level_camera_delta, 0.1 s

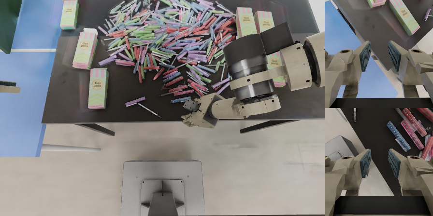R 90 539 138, -21 95 21, 49 -8 87, 30. L -491 466 207, 49 84 24, 76 -29 -58, 30. Base. Head 0 74. Camera 592, 0 96 28, 100 0 0

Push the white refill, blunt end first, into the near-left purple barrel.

R468495495501502506499 L500500500500500500499 B500500500 E501500
